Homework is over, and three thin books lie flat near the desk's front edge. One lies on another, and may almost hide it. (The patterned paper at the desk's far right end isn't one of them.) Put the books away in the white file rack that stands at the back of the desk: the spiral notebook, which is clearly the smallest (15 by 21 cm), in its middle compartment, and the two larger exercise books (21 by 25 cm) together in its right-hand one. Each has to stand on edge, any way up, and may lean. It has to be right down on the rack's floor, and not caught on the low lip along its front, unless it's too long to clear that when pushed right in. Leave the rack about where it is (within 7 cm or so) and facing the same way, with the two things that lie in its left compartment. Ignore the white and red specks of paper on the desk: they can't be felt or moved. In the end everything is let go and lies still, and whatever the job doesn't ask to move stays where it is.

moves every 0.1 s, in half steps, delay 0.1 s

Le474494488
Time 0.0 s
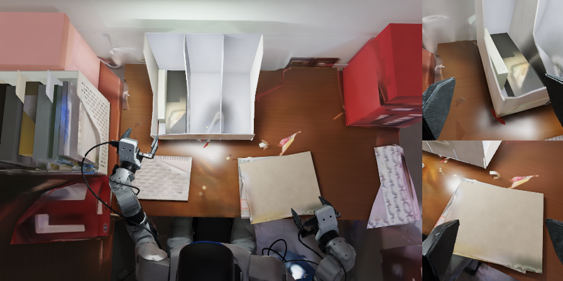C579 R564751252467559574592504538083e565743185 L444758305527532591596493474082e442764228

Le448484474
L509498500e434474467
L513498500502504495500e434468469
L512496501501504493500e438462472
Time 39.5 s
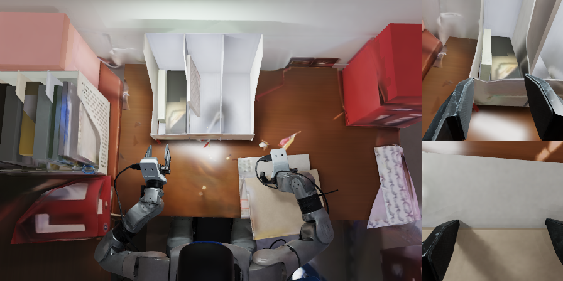C579 R551794276496597525599500513083e570738232 L456758295503525597599488500045e424753216

R498486487500498500500
R495476498503498501500
R494466512508500503500
R492464521511500504500
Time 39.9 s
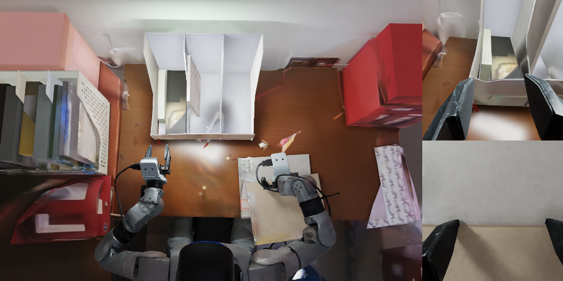C579 R551792273497598522599500515083e571737229 L456758295503525597599488500045e424753216

R492462515520508508500
R492462506528514513500
R492462506531516514500
R490460511533514518500e512506446
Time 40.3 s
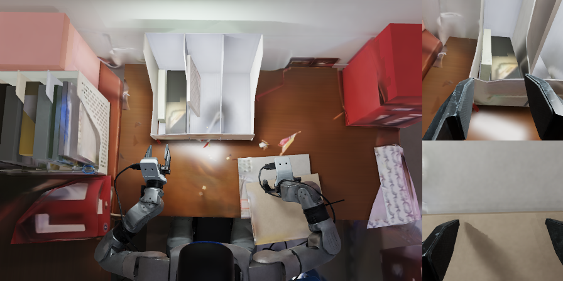C579 R552789270495596528600503509083e573736223 L456758295503525597599488500045e424753216

R494460507532514520500e509508440
R503462505532514520500
R507460510533512518500
R509464509533512518500
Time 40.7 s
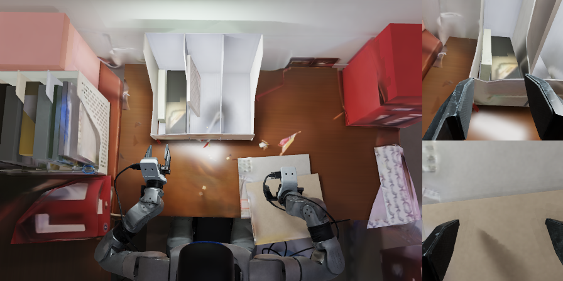C579 R552787265485591540599516500083e575737210 L456758295503525597599488500045e424753216

R512466506531512519500
R510470511527510514500
R512470512526508512500
R511472504527508514500
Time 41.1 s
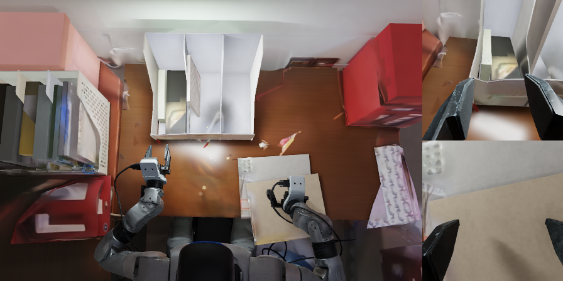C579 R553785262479585548597525497083e574737200 L456758295503525597599488500045e424753216

R515474495526510517500e480512443
R512474503523508511500e482512458
R516474501522508509500
R514478493521508512500
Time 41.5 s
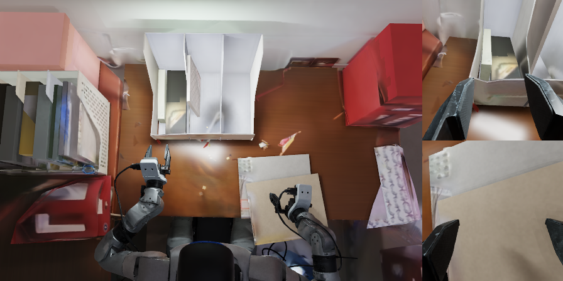C579 R554783259474578556593535494083e571738192 L456758295503525597599488500045e424753216

R517478490525510515500
R514478498522508509500
R514476498522508509500
R514478491521508512500
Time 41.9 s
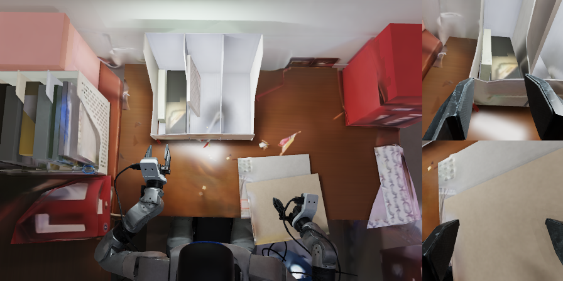C579 R556782255470571564589545492083e567738184 L456758295503525597599488500045e424753216

R518480487522510514500
R519482493520508510500
R520484491520508510500
R519484484519508513500
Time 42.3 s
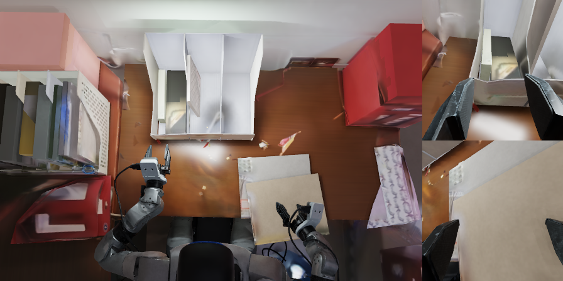C579 R558780251466560572582556492083e562738178 L456758295503525597599488500045e424753216

R521484479519510513500
R518486487517508507500
R517486485513508509500
R519488480512510512500
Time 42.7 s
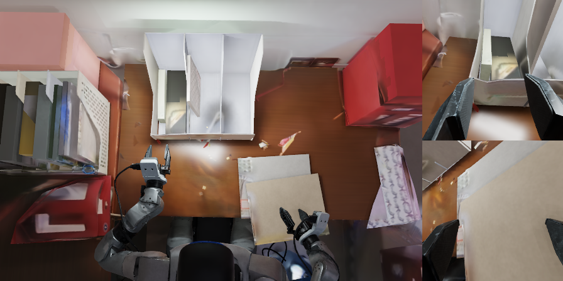C579 R560779248464553577577563493083e559737175 L456758295503525597599488500045e424753216

R521488474511512515500
R520488477510510513500
R520490477509510514500
R519490475507510514500
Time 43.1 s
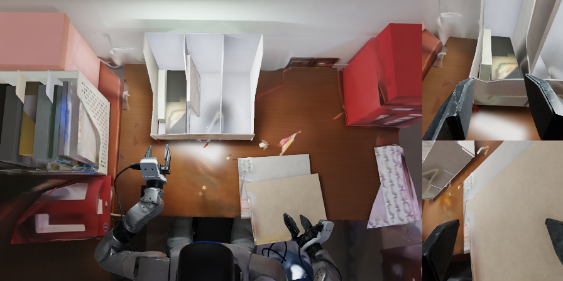C579 R562779243463546581570571491083e557736173 L456758295503525597599488500045e424753216

R518490474506510517500
R519488475506510517500
R518490474504512518500
R519490471504512518500
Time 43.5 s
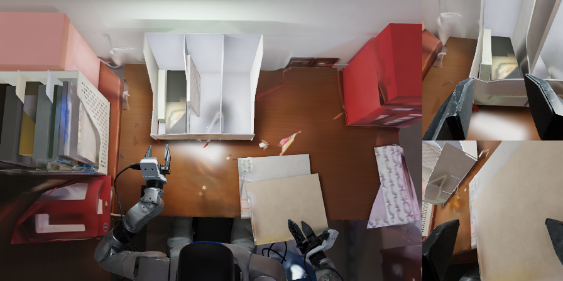C579 R564778238462541583560579488083e557735172 L456758295503525597599488500045e424753216

R519490471506512517500
R519492471505510515500
R516494482504508509500
R513496481502508508500
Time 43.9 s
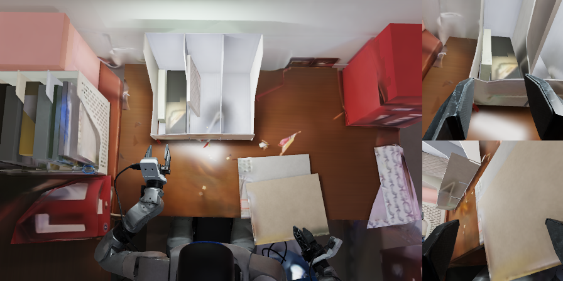C579 R566777233463535586550585487083e556735171 L456758295503525597599488500045e424753216

R511494481502508510500
R511494477502508510500
R512496479502506510500
R512496479502506510500
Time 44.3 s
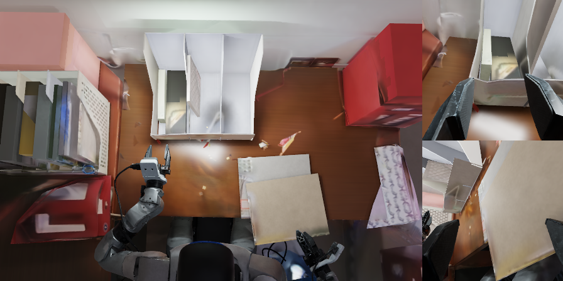C579 R567777230463531587542589486083e556734171 L456758295503525597599488500045e424753216

R513498481502506508500
R510496484503506505500
R509496487502504504500
R507496488502504504500
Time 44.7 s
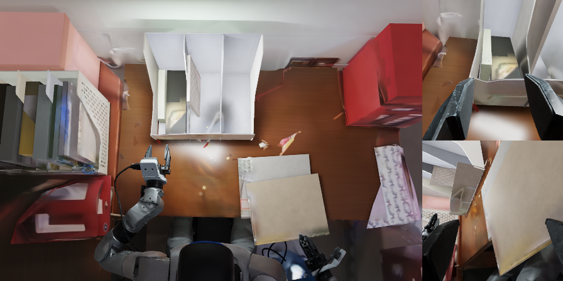C579 R568776228463529589537592486083e557734171 L456758295503525597599488500045e424753216

R509498487500504504500
R509498487500504504500
R509498487502504504500
R507498488502504504500
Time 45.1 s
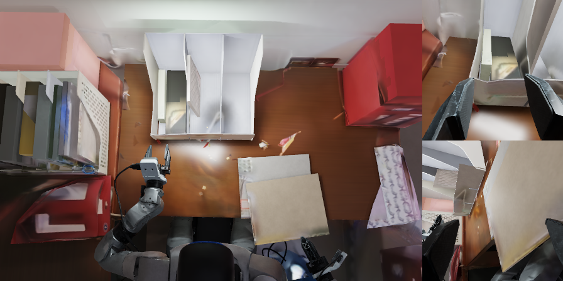C579 R569776226464527589533593485083e557734171 L456758295503525597599488500045e424753216

R507498488502504504500
R507498488
R507498488501504502500
R507500488501504502500
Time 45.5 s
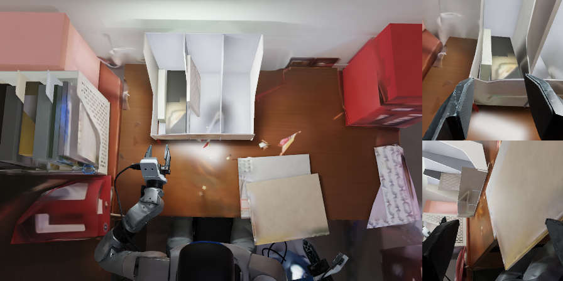C579 R570776224465525590529595485083e557734171 L456758295503525597599488500045e424753216

R507500486499504503500
R507500486499504503500
R506500488
R505500491
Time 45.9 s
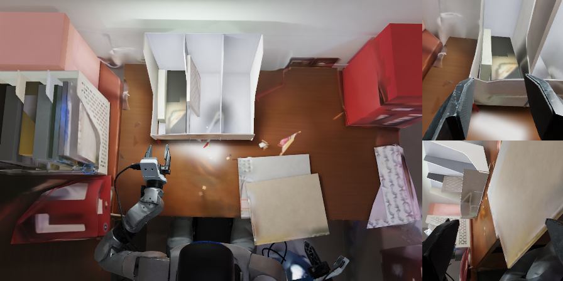C579 R570776223465524591526595485083e558734171 L456758295503525597599488500045e424753216

R504500494
R504500494
R504500494
R504500494
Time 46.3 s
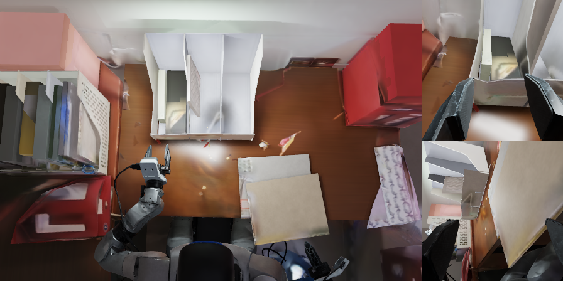C579 R571776223466524591525595485083e558733171 L456758295503525597599488500045e424753216

R503500496
hold
hold
hold
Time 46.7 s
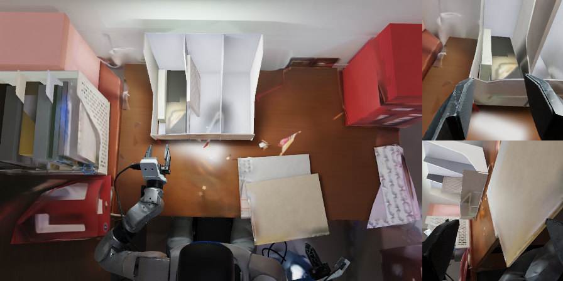C579 R571776222466525591527595484083e558733171 L456758295503525597599488500045e424753216

hold
R503508492498504510475
R507516483495508518475
R511522477492514521486
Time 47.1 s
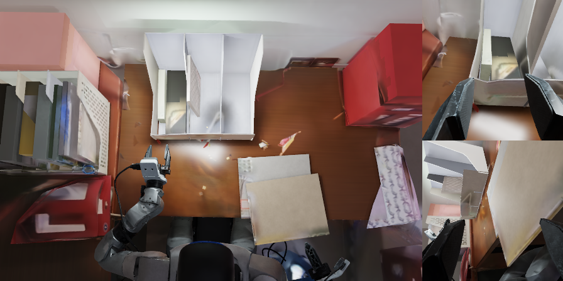C579 R571776222467523591523596484060e558734172 L456758295503525597599488500045e424753216

R506528480493512519500
R503532488498508514500
R500536491500504513500
R499534489498504510500
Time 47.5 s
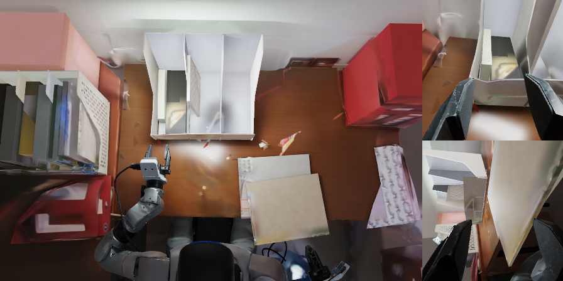C579 R573781220469521593512598482058e559737175 L456758295503525597599488500045e424753216

R498534492497504508500
R498534496500504509500
R495538498499504512500
R496536495496502511500
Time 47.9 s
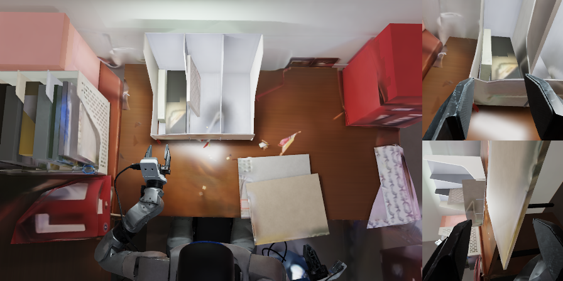C579 R573786220471518594507598483058e561742179 L456758295503525597599488500045e424753216

R492526506499500507500
R493516519504500505500
R490514525507500506500
R491510524506500504500
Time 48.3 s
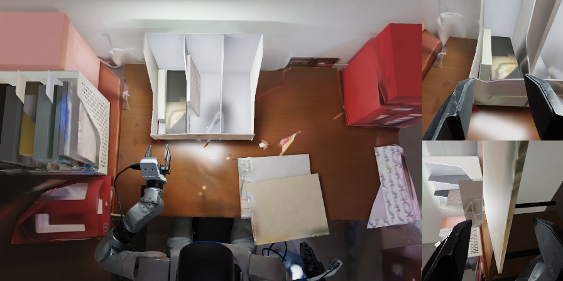C579 R571790223470516594504599484058e562744183 L456758295503525597599488500045e424753216

R491508522
R490508520504502503500
R491506522
R491502524504500503500
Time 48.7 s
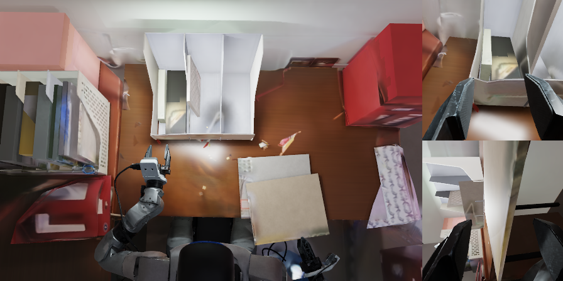C579 R570791226470515594504599485058e561746184 L456758295503525597599488500045e424753216

R493500523505500502500
R492502521506500504500
R494502516
R495502513
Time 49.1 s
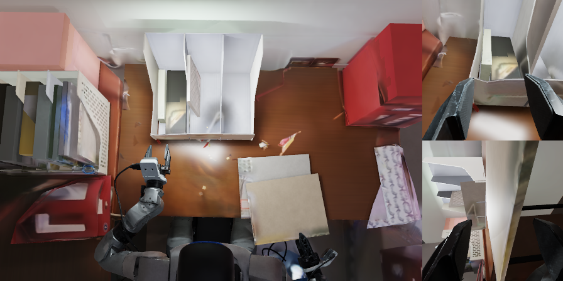C579 R569791229470512594503599488058e561747184 L456758295503525597599488500045e424753216

R494504512
R495502513
R496500515504500503500
R494500516
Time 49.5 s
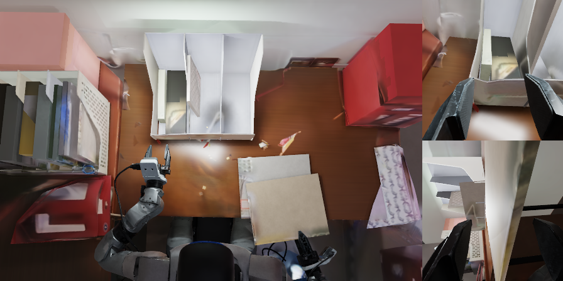C579 R569792230470513594503599487058e561747185 L456758295503525597599488500045e424753216

R494500516
R493502514504502503500
R494500516
R494500516
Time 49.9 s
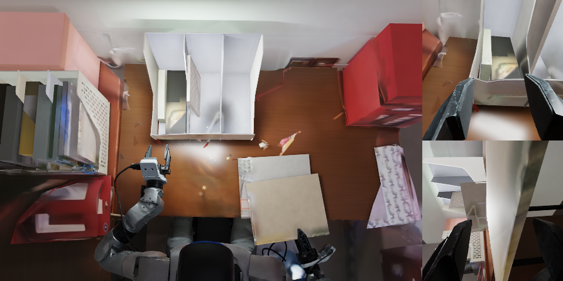C579 R568792232470512595502599488058e560748185 L456758295503525597599488500045e424753216

R496500515
R494498516505500502500
R494500516
R497500512
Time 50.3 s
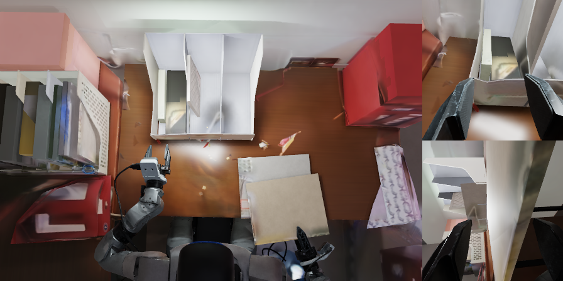C579 R567792234470511595502599490058e560749185 L456758295503525597599488500045e424753216

R497500508
R498500505
R498500505
R498500505
R498500505
hold
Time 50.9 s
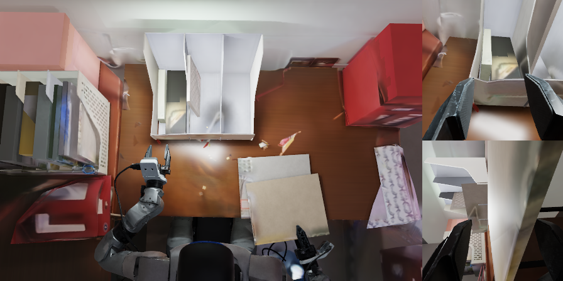C579 R567792235470510595502600491058e560749186 L456758295503525597599488500045e424753216

hold
hold
hold
R499500498501500502460
R500500500501500502460
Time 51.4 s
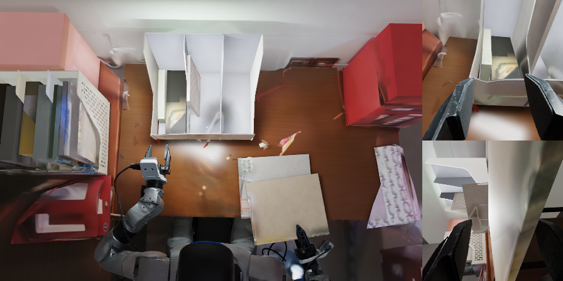C579 R567792235470509595501600491034e560749186 L456758295503525597599488500045e424753216

R500500500500500500460
R499500498500498500475
R499500498500498500491
R500512496492498497494
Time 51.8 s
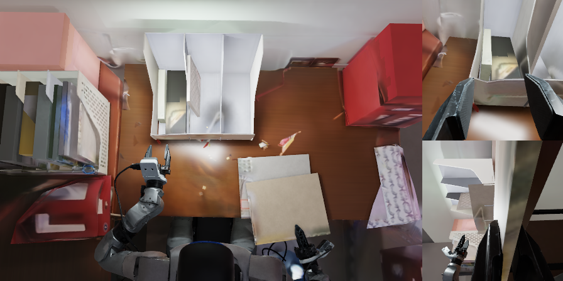C579 R567790235471505595500600495007e560749186 L456758295503525597599488500045e424753216

R499510498495498498494
R499508498495498498494
R498496501495498498494
R499484503
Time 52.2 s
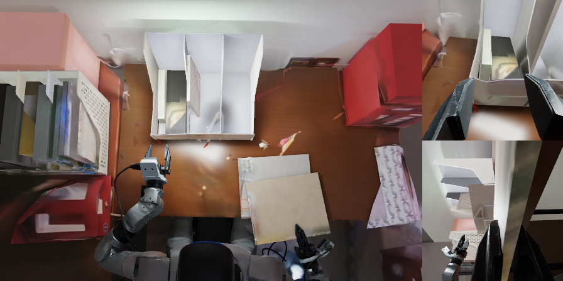C579 R567790236470506595500600494007e560748185 L456758295503525597599488500045e424753216

R500476504
R499470507
R500468509
R502462514507500497494
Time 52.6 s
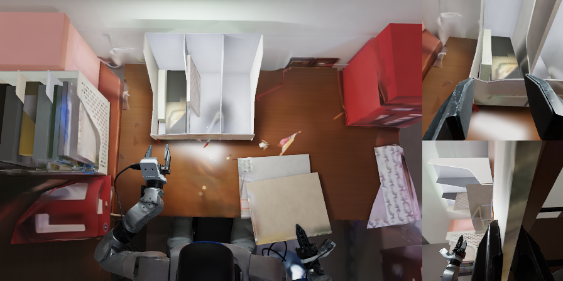C579 R567788236470511595502599489007e560746182 L456758295503525597599488500045e424753216

R505458520514500491494
R507454523519500489494
R508450527523500487494
R511448528524502486494
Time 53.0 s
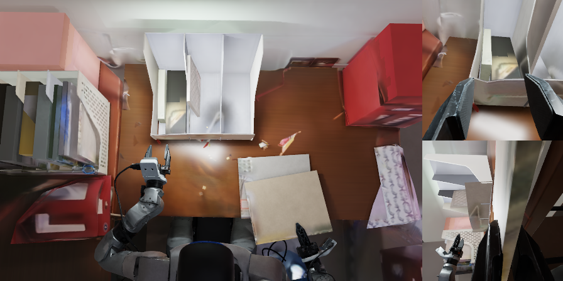C579 R567785238468513594508599489007e560744180 L456758295503525597599488500045e424753216

R512444530527502487494
R512440530530502488494
R511438528530500488494
R509434529531500490494
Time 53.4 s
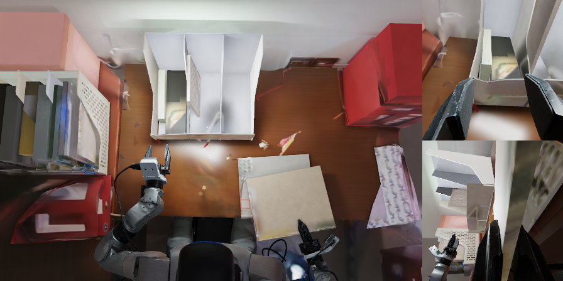C579 R568781241469511594519598495007e560743179 L456758295503525597599488500045e424753216

R507434530531500490494
R508442525528500493494
R507442523528500493494
R508440525527498492494
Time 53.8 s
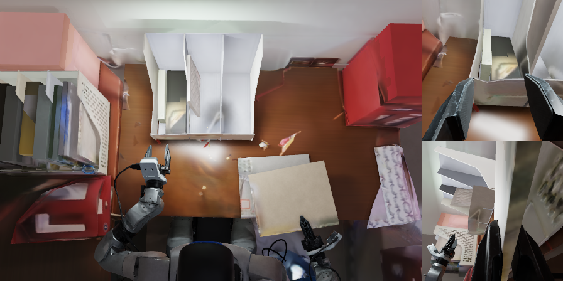C579 R569778243469509595524597499007e560743179 L456758295503525597599488500045e424753216

R507432528531498490494
R507432528530498488494
R505432529532498487494
R503442521528498493494
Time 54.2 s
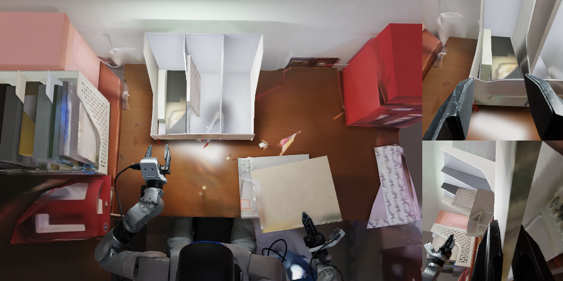C579 R570773247469505595533594506007e560742179 L456758295503525597599488500045e424753216

R503440521528496493494
R502436523529496491494
R503430530532496487494
R500430529532496487494
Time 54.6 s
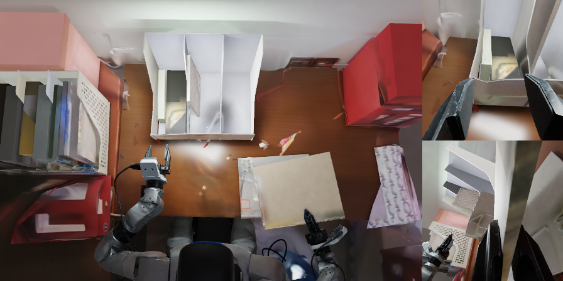C579 R571770250468503595538592510007e561742179 L456758295503525597599488500045e424753216

R499432527532494487494
R498432528532494487494
R495432527531494485494
R492434526531494485494
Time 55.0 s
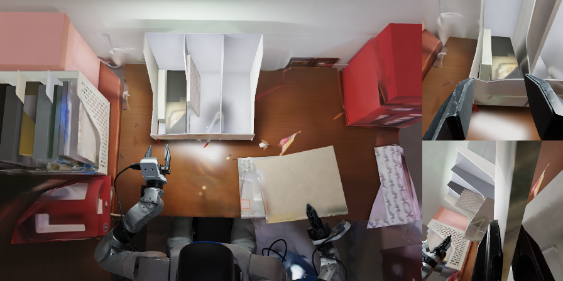C579 R571764254467498595546587518007e561743180 L456758295503525597599488500045e424753216

R491432527533492485494
R491438522529492486494
R488440521526494485494
R483440521524496486494
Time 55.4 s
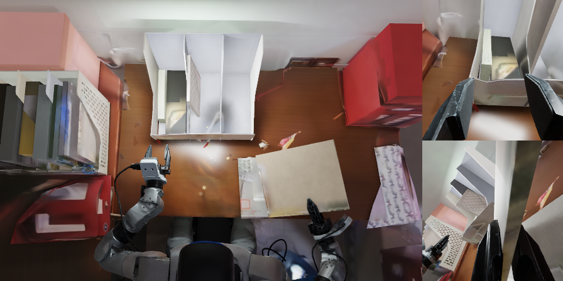C579 R570761257466496594554581523007e561743181 L456758295503525597599488500045e424753216

R481436525526496485494
R478436524526496485494
R478436524524496486494
R479440521524494486494
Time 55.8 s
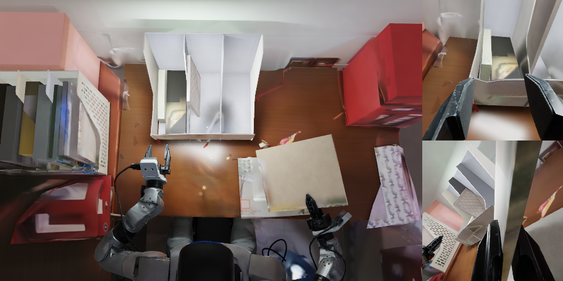C579 R568757261467496594561576525007e561744181 L456758295503525597599488500045e424753216

R476442520523494487494
R474444519523496487494
R467442520523496487494e491516504
R467442520523496487494
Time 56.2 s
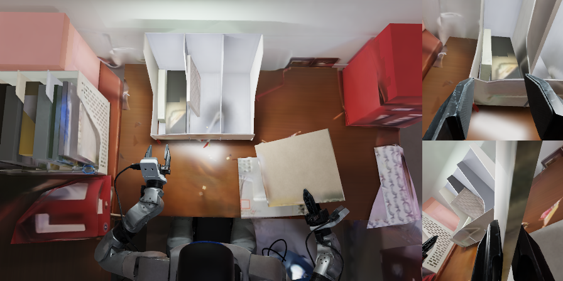C579 R565754265468496595567570526007e561745181 L456758295503525597599488500045e424753216

R466444521520494486494
R465446519520494486494
R467446515521494488494
R466448516521494488494
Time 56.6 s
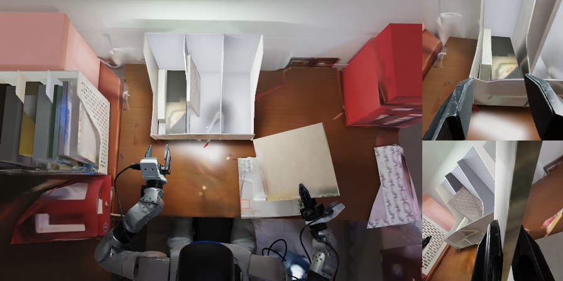C579 R562751268468498595572564526007e560746182 L456758295503525597599488500045e424753216

R464450517521494488494
R460448519521494488494
R459448517521494488494
R459448517519494489494
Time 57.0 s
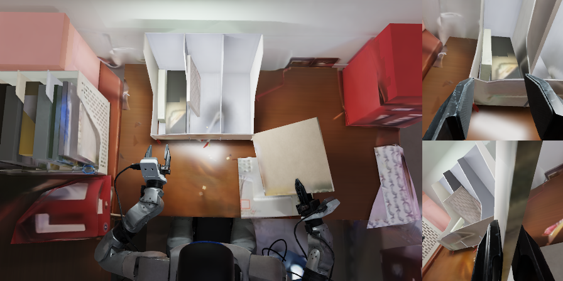C579 R558749272469499595578557526007e560748184 L456758295503525597599488500045e424753216

R459450515519494489494
R457448516519494489494
R465452510519492493494
R465454510519492493494
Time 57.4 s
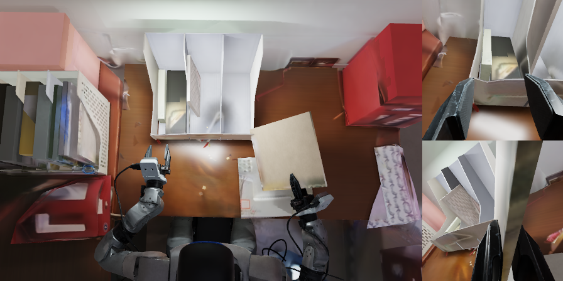C579 R554747274470499595581552526007e560749185 L456758295503525597599488500045e424753216

R464454513520492491494
R457448516521492488494
R457448516519492489494
R456450514519492489494
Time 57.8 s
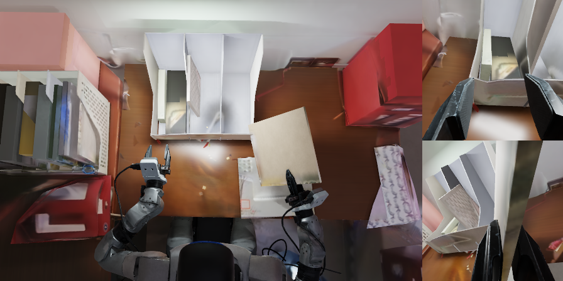C579 R551745277471500596585546526007e560750188 L456758295503525597599488500045e424753216

R456450514519492489494
R453452513519492489494
R453452513516492488494
R453452513516492488494
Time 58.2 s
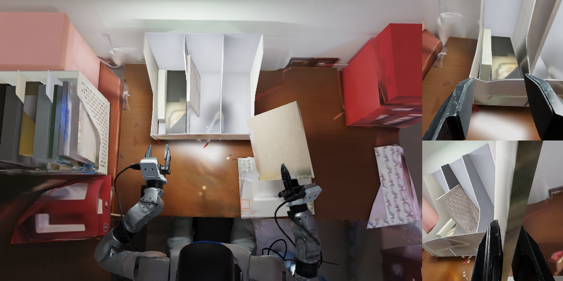C579 R547743281473500596588539525007e561751192 L456758295503525597599488500045e424753216

R453454513516492488494
R455454513517492490494
R455454513517492490494
R452452512517492490494
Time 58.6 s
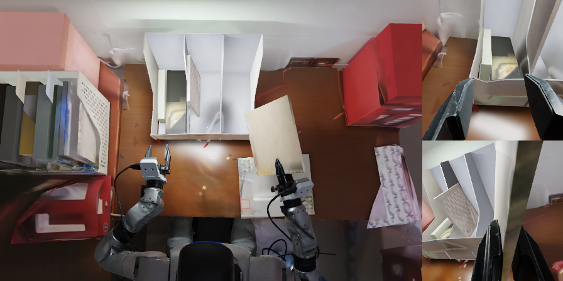C579 R543740285474500597592532525007e563752197 L456758295503525597599488500045e424753216

R452452512516490488494
R452454512516490488494
R454456511516492488494
R454456511515492490494
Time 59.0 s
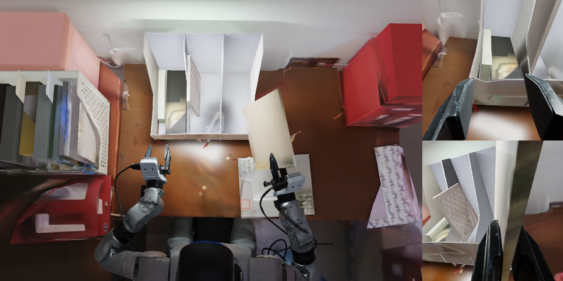C579 R538738288475501597594523524007e564753204 L456758295503525597599488500045e424753216

R454454511515492490494
R454454511515492490494
R456456510515492489494e512490543
R458458509515492489494e511486541
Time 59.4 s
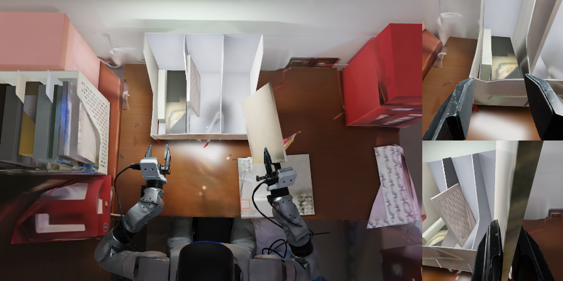C579 R534735291476501597596515523007e565753209 L456758295503525597599488500045e424753216

R462460505514490493494
R464460504514490498494
R467460505514492496494
R467460505514492496494
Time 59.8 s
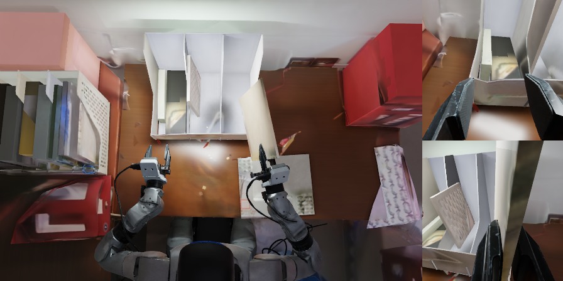C579 R531734293476501597597510523007e566751215 L456758295503525597599488500045e424753216

R469462504514492496494
R469462504514490496494
R470460503514490496494
R473462504514492498494
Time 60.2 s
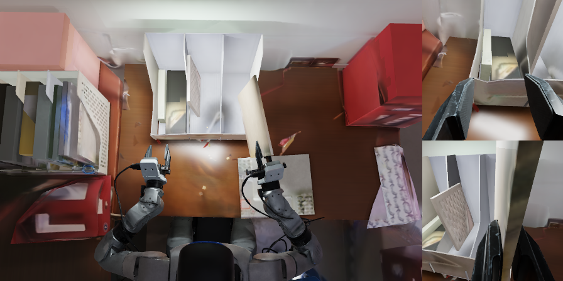C579 R528733295476501597597505524007e566751219 L456758295503525597599488500045e424753216

R474464501513492498494
R474464501513492498494e506484522
R476462500513492498494e508482521
R474462501512490503494
